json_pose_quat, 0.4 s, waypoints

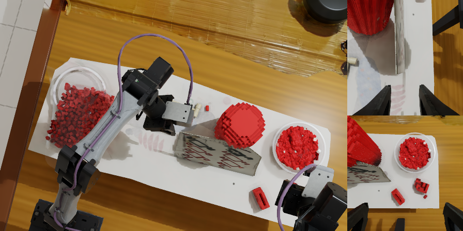R 274 -319 327, 49 1 -87, 0 -100 -1, 79. L 348 36 199, -25 -56 -79, -95 -2 31, 29. Camera 178 -11 1479, 16 4 -99, 28 -96 0
{"right": {"position": [0.274, -0.319, 0.327], "rotation": [0.003, -0.967, 0.000, -0.255], "gripper": 0.079}, "left": {"position": [0.348, 0.036, 0.199], "rotation": [0.306, 0.708, -0.629, 0.098], "gripper": 0.029}}

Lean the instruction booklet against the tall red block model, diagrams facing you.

{"right": {"position": [0.274, -0.319, 0.326], "rotation": [-0.001, -0.967, -0.002, -0.257], "gripper": 0.080}, "left": {"position": [0.341, 0.037, 0.213], "rotation": [0.314, 0.704, -0.628, 0.109], "gripper": 0.030}}
